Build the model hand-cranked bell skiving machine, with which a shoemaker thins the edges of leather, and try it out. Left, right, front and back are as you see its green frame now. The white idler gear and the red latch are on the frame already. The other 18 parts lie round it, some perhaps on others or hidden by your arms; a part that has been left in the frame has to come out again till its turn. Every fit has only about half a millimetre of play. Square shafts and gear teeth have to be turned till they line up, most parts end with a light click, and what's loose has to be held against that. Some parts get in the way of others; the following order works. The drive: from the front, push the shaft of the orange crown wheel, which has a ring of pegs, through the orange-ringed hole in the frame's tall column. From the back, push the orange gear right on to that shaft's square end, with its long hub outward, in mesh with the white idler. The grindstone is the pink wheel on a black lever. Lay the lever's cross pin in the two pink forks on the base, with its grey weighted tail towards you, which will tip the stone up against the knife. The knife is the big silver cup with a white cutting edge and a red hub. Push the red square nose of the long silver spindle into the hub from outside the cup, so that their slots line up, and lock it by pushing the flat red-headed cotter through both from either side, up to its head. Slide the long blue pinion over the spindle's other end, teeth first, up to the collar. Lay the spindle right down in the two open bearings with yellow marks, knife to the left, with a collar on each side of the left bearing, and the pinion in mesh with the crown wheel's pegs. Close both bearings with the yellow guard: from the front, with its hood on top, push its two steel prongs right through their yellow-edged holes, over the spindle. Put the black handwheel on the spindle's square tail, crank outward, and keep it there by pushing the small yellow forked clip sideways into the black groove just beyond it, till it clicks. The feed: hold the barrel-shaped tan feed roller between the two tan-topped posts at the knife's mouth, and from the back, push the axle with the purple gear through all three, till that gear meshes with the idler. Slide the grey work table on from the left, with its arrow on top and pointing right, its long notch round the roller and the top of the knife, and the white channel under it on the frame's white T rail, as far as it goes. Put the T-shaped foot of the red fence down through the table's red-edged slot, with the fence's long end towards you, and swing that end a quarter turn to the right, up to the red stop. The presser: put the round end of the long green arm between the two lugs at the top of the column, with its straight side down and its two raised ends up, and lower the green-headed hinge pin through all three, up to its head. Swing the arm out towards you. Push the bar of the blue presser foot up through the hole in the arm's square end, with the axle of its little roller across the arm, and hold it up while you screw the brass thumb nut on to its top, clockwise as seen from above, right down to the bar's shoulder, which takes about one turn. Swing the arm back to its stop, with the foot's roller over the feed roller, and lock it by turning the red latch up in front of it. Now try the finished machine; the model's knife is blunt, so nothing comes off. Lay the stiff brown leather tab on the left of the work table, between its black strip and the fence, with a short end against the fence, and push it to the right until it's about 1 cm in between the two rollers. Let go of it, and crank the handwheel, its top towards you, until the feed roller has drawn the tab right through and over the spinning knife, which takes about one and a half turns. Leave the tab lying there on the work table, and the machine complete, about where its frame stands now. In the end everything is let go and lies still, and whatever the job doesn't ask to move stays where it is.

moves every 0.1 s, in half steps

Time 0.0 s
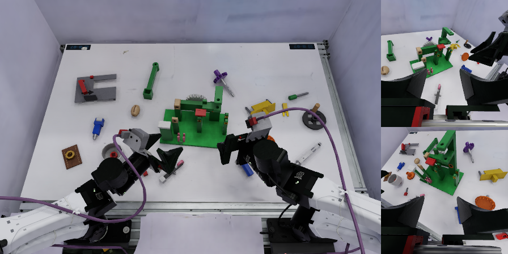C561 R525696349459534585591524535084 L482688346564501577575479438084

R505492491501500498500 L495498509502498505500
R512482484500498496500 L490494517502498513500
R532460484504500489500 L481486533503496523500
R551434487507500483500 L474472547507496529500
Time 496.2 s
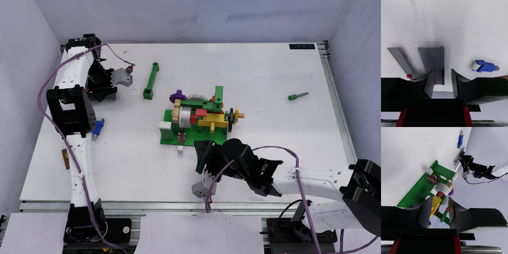C561 R500706347424550542449414511039 L411730413512599500510499400040

L503494506
L503492506
L503492506
L503494506
L502494505
L503494504
L503494504
L503494504
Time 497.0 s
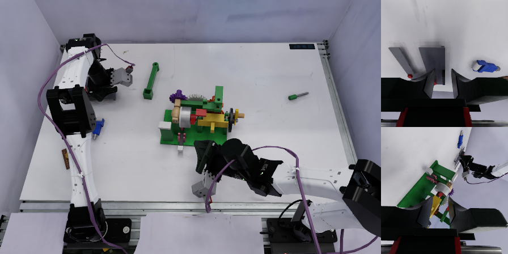C561 R500706347424550542449414511039 L411730414512599501510500400040

L502494501
L502494501
L491496500
L480500498
L481500496
L480502495
L482500495
L489498496
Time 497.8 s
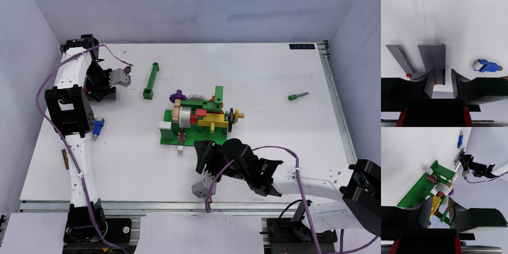C561 R500706347424550542449414511039 L409731414513599502510500401040

L493496496
L493496496
L487496495
L480494495
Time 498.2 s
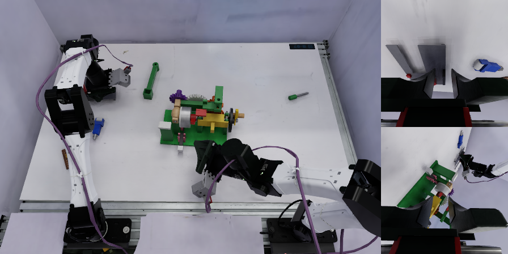C561 R500706347424550542449414511039 L409731414513599502510500400040

L471496495
L469496494
L471496495
L475496495
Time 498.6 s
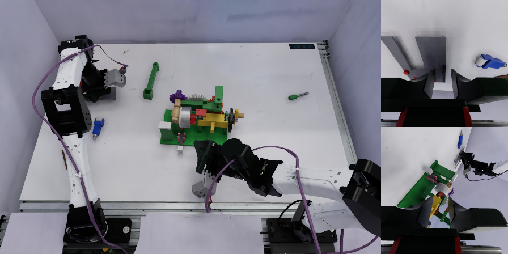C561 R500706347424550542449414511039 L404731413513599502511501401040

L480498495
L480498495
L480498495
L484498496
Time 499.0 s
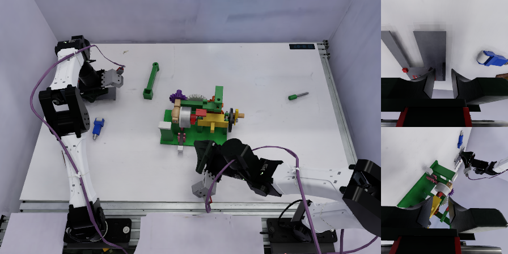C561 R500706347424550542449414511039 L402731413513599502510501401040

L489498496
L495498497
L497498498
L497498496
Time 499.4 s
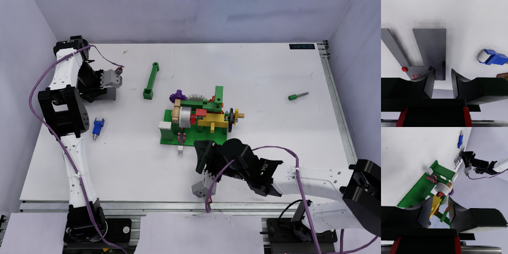C561 R500706347424550542449414511039 L401731413513599502510501400040

L497498496
L497500496497500501460
L498500499497500501460
L498500499499500502473
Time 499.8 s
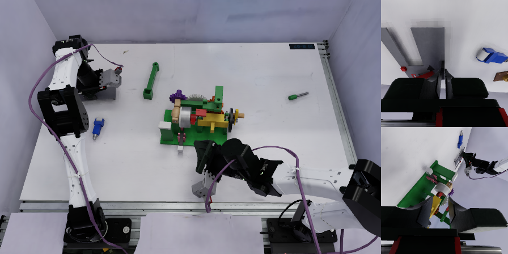C561 R500706347424550542449414511039 L401730413513599502510501400008

L500506500499500502493
L499512497497500501493
L499512497497500501493
L499510497
L499510497
L499510497
L499510497
L499510497
L499510497
L499510497
L500508500
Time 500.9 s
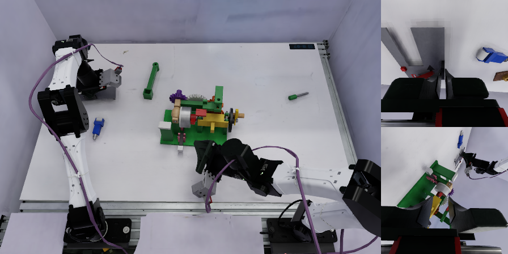C561 R500706347424550542449414511039 L401730413513599502510500400008

L500506500
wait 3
L499494502
L498488503
L505474503
L512458502
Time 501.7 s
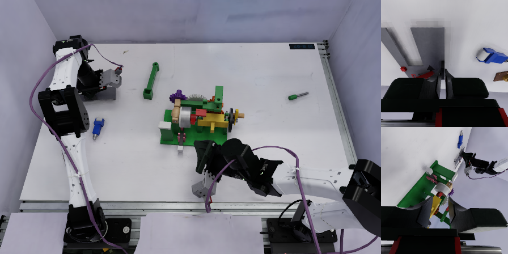C561 R500706347424550542449414511039 L401731413513599501510500400008

L531440494502502501493
L545424489
L572416478503504499493
L594398475506506501493
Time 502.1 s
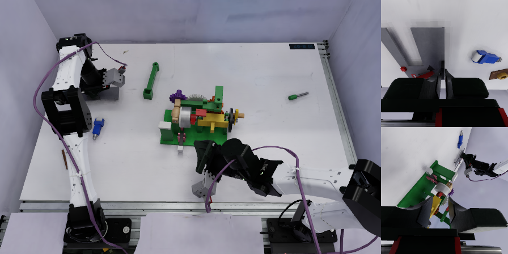C561 R500706347424550542449414511039 L406728411513599498507497400008

L602380470513506501493
L604372462513504501493
L591380460514502499493
L582394461514500499493
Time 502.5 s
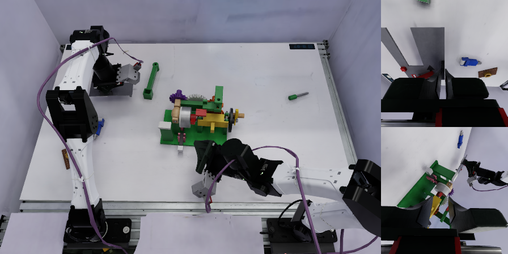C561 R500706347424550542449414511039 L422716407513599501501500400008

L561420461510500499493
L558428457510500499493
L561426456510500499493
L557428461512500500493
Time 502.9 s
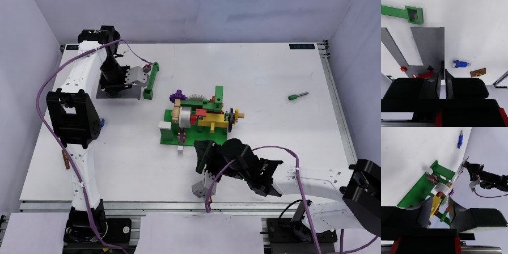C561 R500706347424550542449414511039 L431710400513599499498500400008

L562420459514500499493
L562420450514500496493
L551430453513500498493
L554430448514500496493
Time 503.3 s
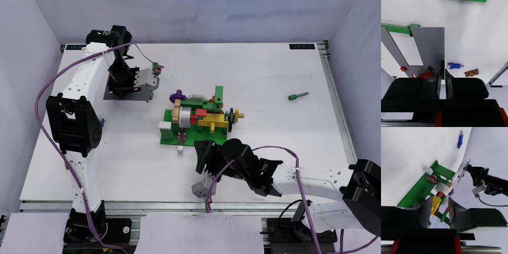C561 R500706347424550542449414511039 L440704393513599501495501400008

L556434444514500496493
L550440448511500497493
L552440444512500495493
L550444439512500495493
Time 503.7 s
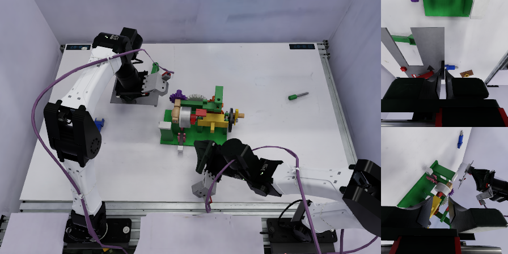C561 R500706347424550542449414511039 L448699385514599501492503400008

L541452438509500496493
L548458435506500497493
L551462434506500497493
L543472439
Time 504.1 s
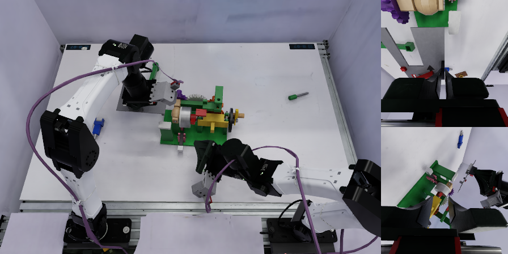C561 R500706347424550542449414511039 L455697375513599500488501401008

L545482440501496498493
L541486452503494499493
L534492460503494499493
L530498467503494499493
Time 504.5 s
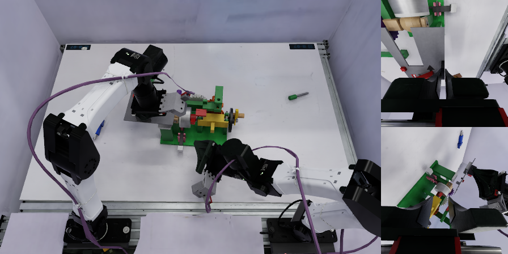C561 R500706347424550542449414511039 L461699367511599496487497401008

L524498477504494497493
L519496486506494497493
L517492491509494496493
L515490494509496496493
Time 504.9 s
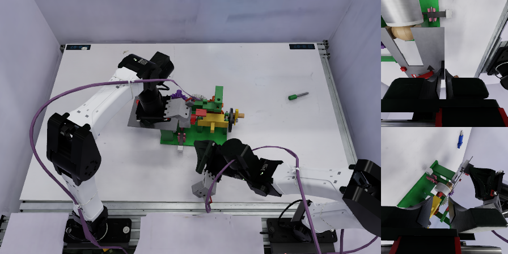C561 R500706347424550542449414511039 L464702364510599494488495401008

L513490498509496496493
L512490500510496494493
L512490500510496494493
L510490499509496496493
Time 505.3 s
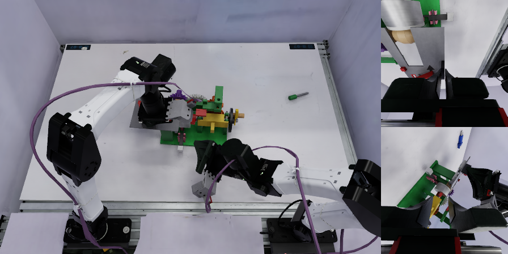C561 R500706347424550542449414511039 L465704365511599495489496401008

L512490500509496496493
L508488498506498497493
L505486496506498497493
L504486493505498498493
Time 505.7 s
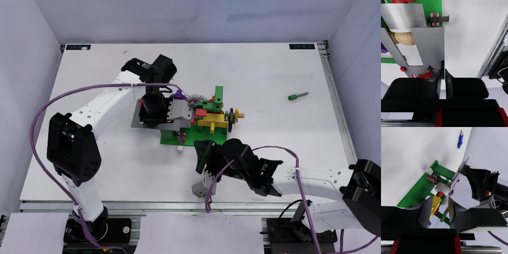C561 R500706347424550542449414511039 L466705365512599496489498401008

L504486493505498498493
L504484493
L502484492
L501484494
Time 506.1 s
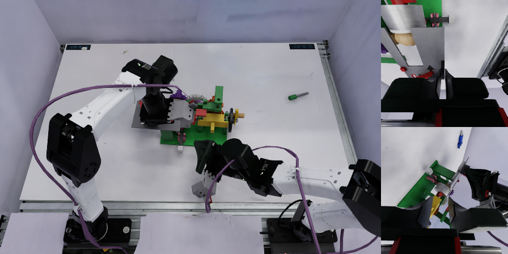C561 R500706347424550542449414511039 L466705365512599497489498401008

L500484496
L500488500
L500492500
hold
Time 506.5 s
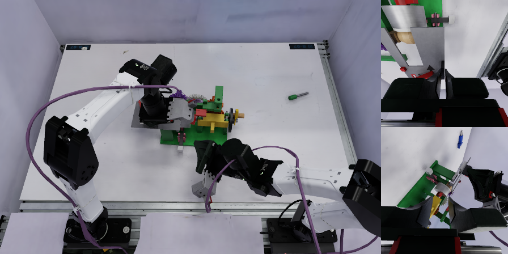C561 R500706347424550542449414511039 L466703364513599499490500401008

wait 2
L508506502
L515512502
L519514504
L516514504
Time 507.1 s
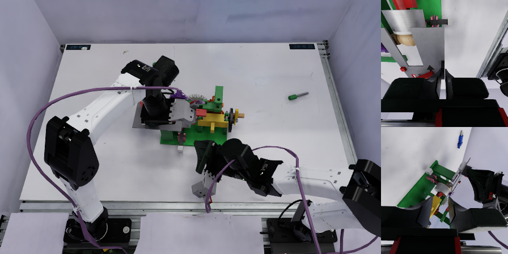C561 R500706347424550542449414511039 L467703364512599499489500401008

L509514505
L505514507
L504514509
L505514507
L505514507
L506514506
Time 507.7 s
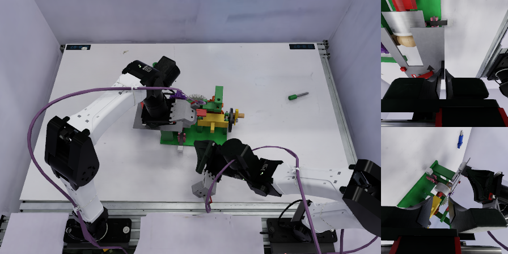C561 R500706347424550542449414511039 L468703363512599499490500401008

L510514503496500503493
L508510502
L507504499
L506498501
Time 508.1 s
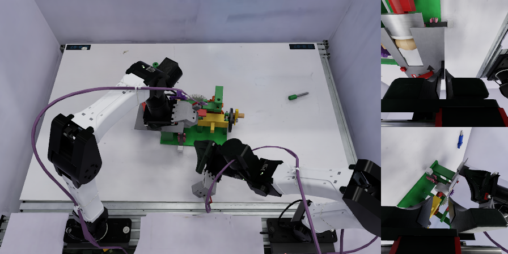C561 R500706347424550542449414511039 L469705364511599498490499401008

L506498501
L506498501
L508500502
L508500502
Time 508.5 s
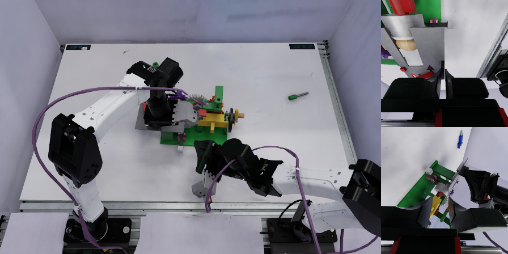C561 R500706347424550542449414511039 L469705364511599498490499401008

L506500501
L504500500
L504500500
L504500500
L506500501
L506500501
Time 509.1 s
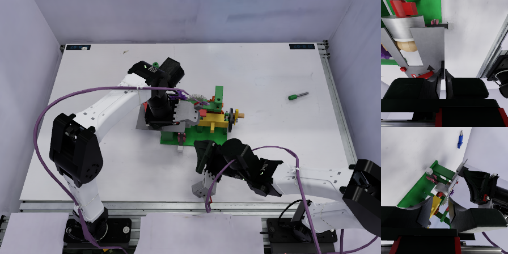C561 R500706347424550542449414511039 L470705364511599498490499401008

L504500500
L503500499
L504500497
L504500497
L505500498
L505500498
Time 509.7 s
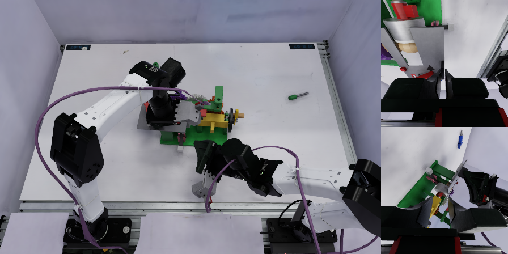C561 R500706347424550542449414511039 L471705364511599498490499401008

L504500500
hold
L504500500
L504500500
L504500500
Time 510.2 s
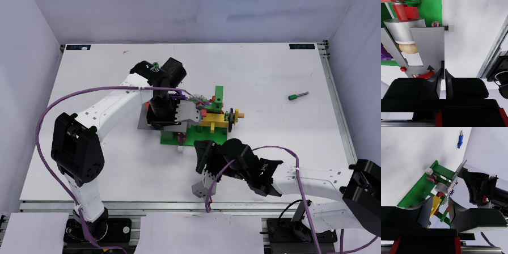C561 R500706347424550542449414511039 L471705364511599498490499401008

L504500500
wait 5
L508500498
L513500498
L518500496
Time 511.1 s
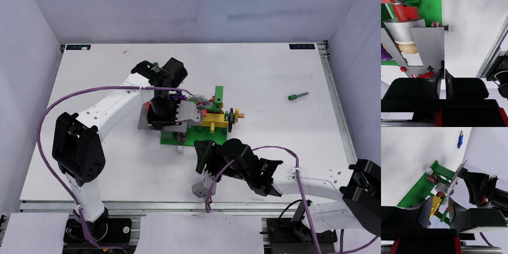C561 R500706347424550542449414511039 L471705364510599498490499401008

L523500497
L528500495
L532500495499500493493
L540500495500500491493
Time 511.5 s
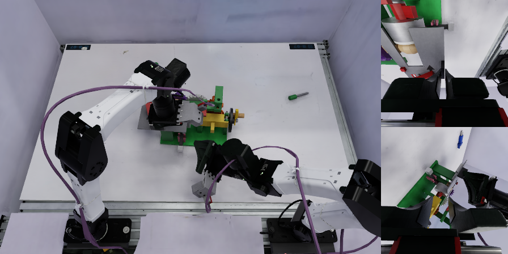C561 R500706347424550542449414511039 L471705364506600498490499401008

L544500495500500488493
L550500493500500488493
L554500494499502486493
L558500494500502484493
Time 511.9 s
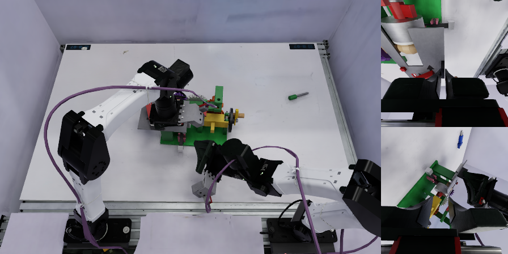C561 R500706347424550542449414511039 L472705364504600498490499400008

L564500492499502481493
L554498494500502484493
L533500498497496489493
L533498498496498486493
